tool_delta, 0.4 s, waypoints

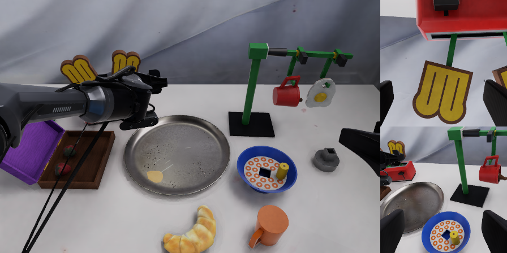R 246 254 253, -48 33 82, 88 24 42, 75. L -153 348 538, -23 39 89, -97 -5 -23, 88. Camera 497, -1 68 73, 100 1 0

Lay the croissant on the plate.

R500500500500500500501 L554479437522535428501
